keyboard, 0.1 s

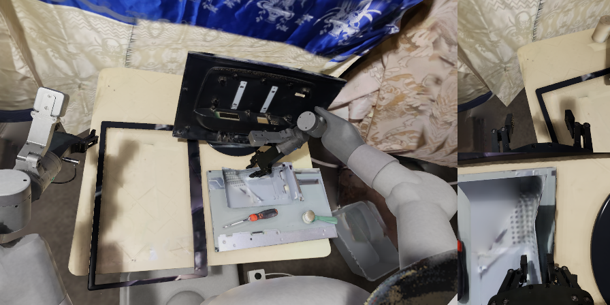R 350 822 335, -43 85 -31, -22 23 95, 27. L -168 635 306, 9 58 81, 99 2 -12, 70. Camera 871, 28 87 41, 95 -31 0

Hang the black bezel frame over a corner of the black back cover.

R> z6
